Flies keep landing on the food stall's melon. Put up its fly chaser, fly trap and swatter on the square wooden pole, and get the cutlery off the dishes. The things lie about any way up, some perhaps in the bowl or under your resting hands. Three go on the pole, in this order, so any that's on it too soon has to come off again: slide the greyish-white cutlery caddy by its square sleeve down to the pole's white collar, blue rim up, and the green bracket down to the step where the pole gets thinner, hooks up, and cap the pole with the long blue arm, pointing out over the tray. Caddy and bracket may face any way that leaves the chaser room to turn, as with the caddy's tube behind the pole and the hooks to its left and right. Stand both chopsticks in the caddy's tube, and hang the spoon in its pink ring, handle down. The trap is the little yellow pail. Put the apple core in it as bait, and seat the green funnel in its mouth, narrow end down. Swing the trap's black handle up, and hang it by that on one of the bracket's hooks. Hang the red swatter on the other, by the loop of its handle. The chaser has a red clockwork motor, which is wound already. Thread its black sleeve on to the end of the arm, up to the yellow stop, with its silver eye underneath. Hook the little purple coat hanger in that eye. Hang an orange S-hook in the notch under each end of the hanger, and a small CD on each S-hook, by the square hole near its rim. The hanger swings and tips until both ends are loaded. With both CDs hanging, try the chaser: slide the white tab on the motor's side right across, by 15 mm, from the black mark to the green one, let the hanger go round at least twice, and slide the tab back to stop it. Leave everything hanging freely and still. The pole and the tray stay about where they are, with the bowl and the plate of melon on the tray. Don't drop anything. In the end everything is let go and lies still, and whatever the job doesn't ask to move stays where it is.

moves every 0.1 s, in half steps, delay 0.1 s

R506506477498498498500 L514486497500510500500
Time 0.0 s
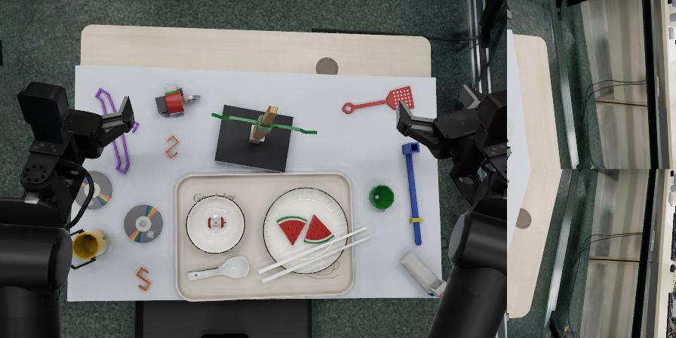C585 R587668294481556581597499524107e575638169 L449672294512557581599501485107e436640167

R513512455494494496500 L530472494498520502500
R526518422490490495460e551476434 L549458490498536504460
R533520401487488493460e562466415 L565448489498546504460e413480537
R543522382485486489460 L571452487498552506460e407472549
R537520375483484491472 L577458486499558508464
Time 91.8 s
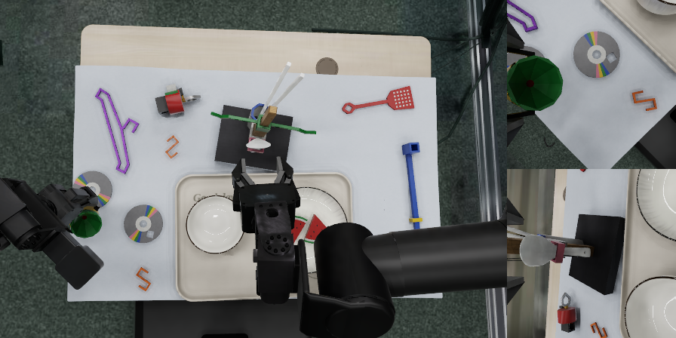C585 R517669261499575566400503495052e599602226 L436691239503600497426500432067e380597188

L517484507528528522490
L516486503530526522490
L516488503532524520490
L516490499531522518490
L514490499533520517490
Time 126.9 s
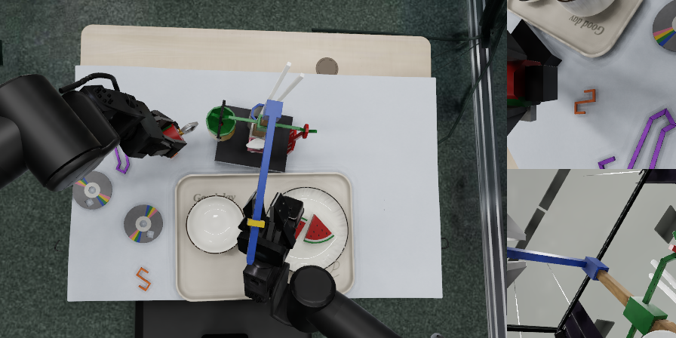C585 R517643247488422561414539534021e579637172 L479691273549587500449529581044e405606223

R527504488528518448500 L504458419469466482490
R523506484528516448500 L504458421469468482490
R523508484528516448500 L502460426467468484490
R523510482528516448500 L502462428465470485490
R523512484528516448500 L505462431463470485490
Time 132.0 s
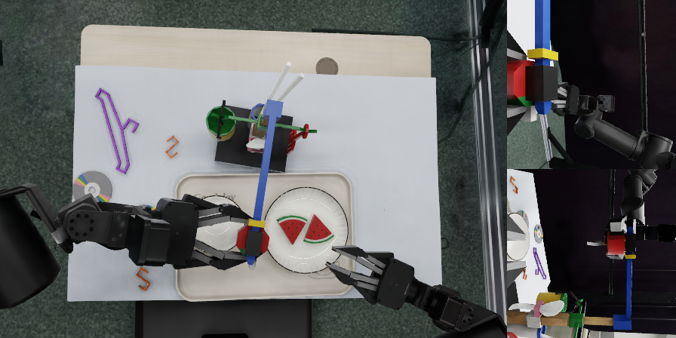C585 R547673221408501540540501592021e609616151 L511646232593532485483502401044e389611194

L501498510
L500498504
hold
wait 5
L500498502500498500514
L500500502500498500513
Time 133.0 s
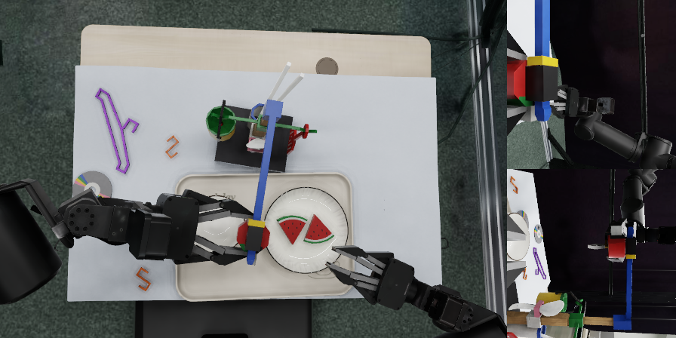C585 R547673221408501540540501592021e609616151 L511645234594532485483502401044e390611195

L498502502500500500511
hold
hold
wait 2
L482494499
L466488503
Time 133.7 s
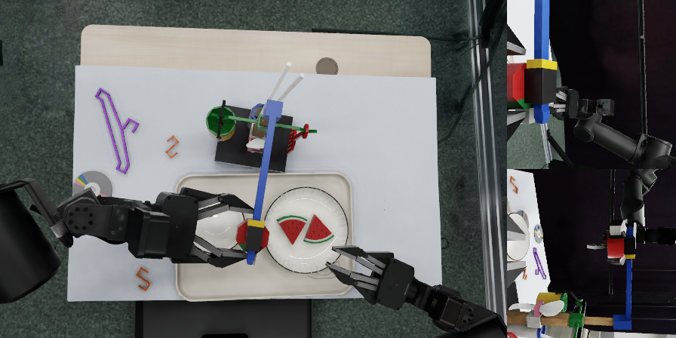C585 R547673221408501540540501592021e609616151 L510645234594532485484502401055e389611195

L474492504
L478494504
L476492502
L474494504
L480494502
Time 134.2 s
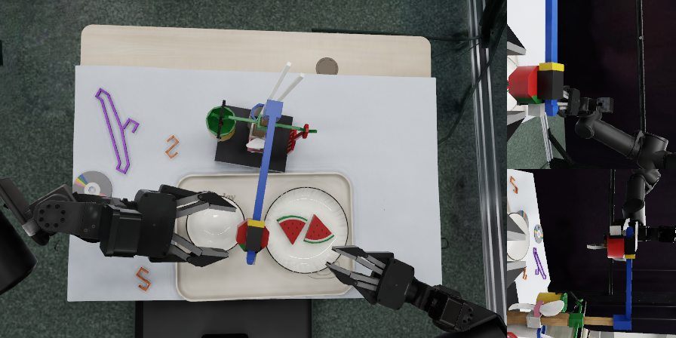C585 R547673221408501540540501592021e609616151 L503643235594532485484503401055e386606193

L482496501
L484496501
L486496501
L486496501
L486496501
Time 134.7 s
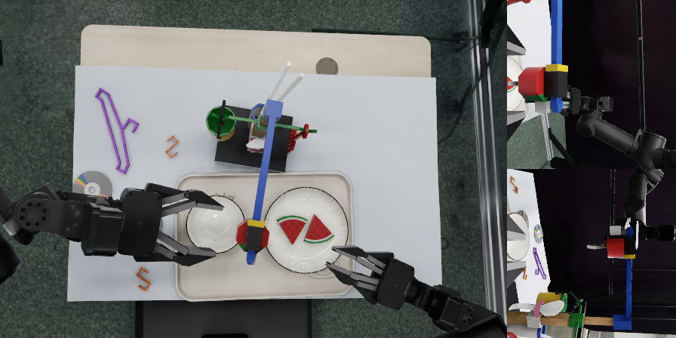C585 R547673221408501540540501592021e609616151 L499641236594532485484503401055e384603192

L492498501
hold
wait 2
L489514509505506508500
L477528518511510515500
L467542537522514524492
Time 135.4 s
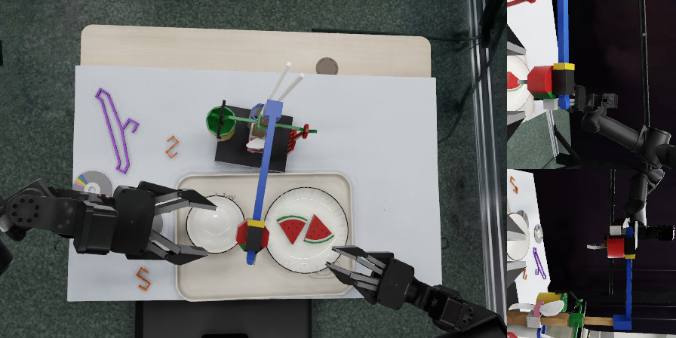C585 R547673221408501540540501592021e609616151 L497642236593534483481503402055e383602192

L457554543526520530492
L452560552529522532494
L450564554531522534500
L448564554533524536500
L448564554533524536500
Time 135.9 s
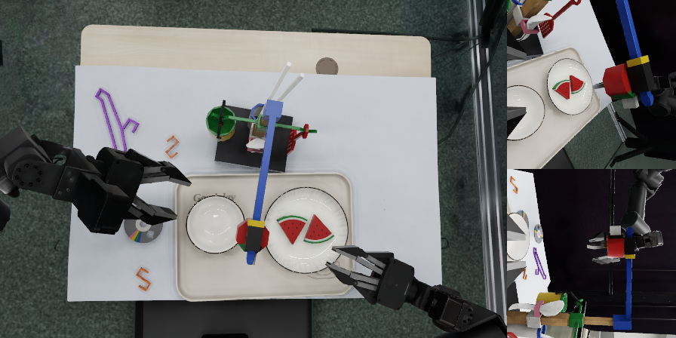C585 R547673221408501540540501592021e609616151 L485657247575562480461518410048e386604198

L448564554531524536500
L448564552531524536500
L448564552531524536500
L448564552531524536500
L450564552531524536500
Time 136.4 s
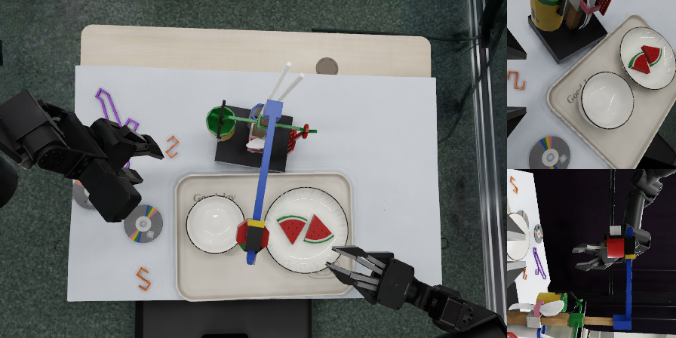C585 R547673221408501540540501592021e609616151 L469677262542590490432524431048e391606206

L450564550531524536500
L450564550529526534500
L450564548529526534500
L450562550531524536500
L449562546529524536500
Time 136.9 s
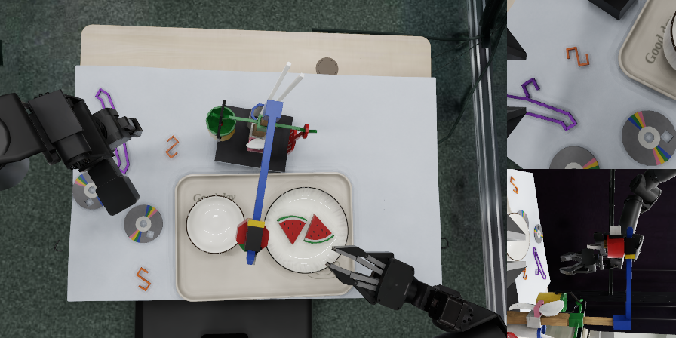C585 R547673221408501540540501592021e609616151 L454694276509599513412514456048e396608212

L459552539524520528500
L466544531520516523500
L478532522513512517500
L487522515509508511500
L495508510504504506500
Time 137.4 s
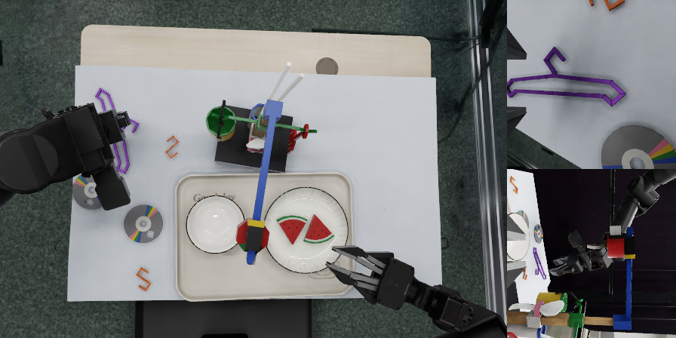C585 R547673221408501540540501592021e609616151 L444705284491595531404500471048e400611214

hold
hold
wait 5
L497530510
L496558520
L493546513
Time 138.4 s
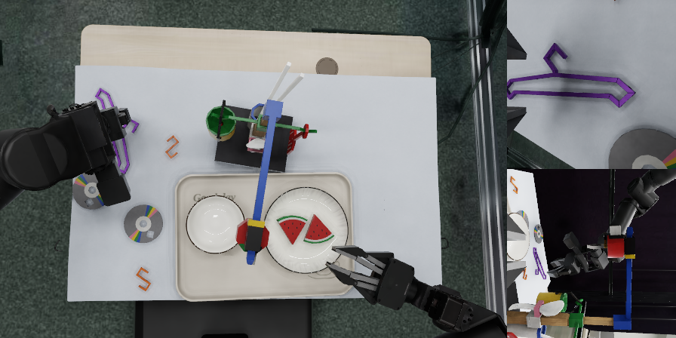C585 R547673221408501540540501592021e609616151 L444710287490594532404500472048e403612215

L493530511
L495528512
L498520506
L498510502
L498504502502500500460
